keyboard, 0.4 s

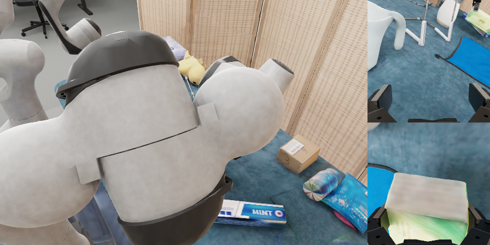R 105 596 559, -42 91 1, 60 28 -75, 77. L -261 610 1044, 70 39 -60, -45 -41 -79, 85. Camera 698, 0 65 76, 100 0 0

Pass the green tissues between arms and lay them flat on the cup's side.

R> a47 r9 w4 i3 e6 j2 x40 L> d6 r17 s46 k7 e2 j8
